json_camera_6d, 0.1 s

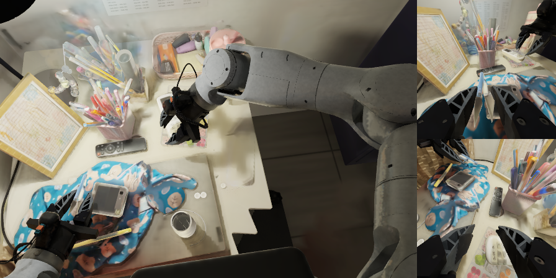R -104 -16 800, -62 50 61, -36 -87 34, 47. L -297 134 731, 14 -63 77, 99 15 -5, 28. Camera 827, 0 -38 -93
{"right": {"position": [-0.104, -0.016, 0.800], "rotation": [-0.700, 0.007, -0.714, -0.359, -0.868, 0.343], "gripper": 0.047}, "left": {"position": [-0.297, 0.134, 0.731], "rotation": [0.086, -0.763, -0.640, 0.987, 0.155, -0.052], "gripper": 0.028}}

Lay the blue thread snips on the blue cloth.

{"right": {"position": [-0.113, -0.013, 0.809], "rotation": [-0.705, -0.023, -0.709, -0.327, -0.877, 0.354], "gripper": 0.048}, "left": {"position": [-0.314, 0.147, 0.738], "rotation": [0.064, -0.766, -0.639, 0.993, 0.111, -0.033], "gripper": 0.000}}
